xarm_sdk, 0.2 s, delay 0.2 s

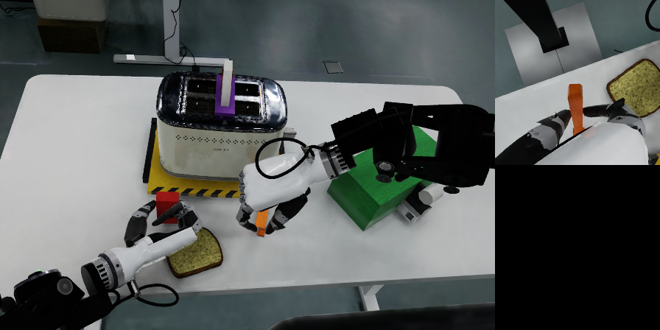R 322 69 107, -33 10 -94, 33 94 -2, 10, tips 17 135 182, 22 167 203, 3 129 154, -17 138 147, -37 148 142. L 405 219 77, 98 -6 -21, -6 -100 1, 37, tips -25 101 198, -29 172 207, -4 124 152, 14 136 145, 32 148 139. Camera -3 196 690, 62 -16 -77, -11 -99 12
right.set_servo_cartesian([322.2, 68.5, 106.7, -178.8, -20.2, 160.2])
right.set_gripper_position(95)
right.move_thumb(17.2, 134.7, 181.7)
right.move_index(22.0, 167.4, 203.2)
right.move_middle(2.8, 129.1, 153.6)
right.move_ring(-17.1, 138.4, 147.3)
right.move_little(-36.7, 148.3, 142.1)
left.set_servo_cartesian([404.5, 219.2, 76.5, 178.4, -77.8, -2.1])
left.set_gripper_position(326)
left.move_thumb(-24.6, 101.5, 198.2)
left.move_index(-28.7, 172.0, 206.9)
left.move_middle(-4.2, 123.6, 151.9)
left.move_ring(14.0, 136.1, 145.4)
left.move_little(32.2, 147.5, 138.7)

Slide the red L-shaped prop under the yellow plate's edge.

right.set_servo_cartesian([321.9, 68.9, 104.3, -178.7, -20.3, 160.2])
right.set_gripper_position(0)
right.move_thumb(17.4, 134.6, 181.8)
right.move_index(22.0, 167.3, 203.2)
right.move_little(-36.7, 148.3, 142.0)
left.set_servo_cartesian([410.0, 216.8, 66.3, 178.7, -78.3, -3.9])
left.set_gripper_position(198)
left.move_thumb(-24.7, 101.4, 198.2)
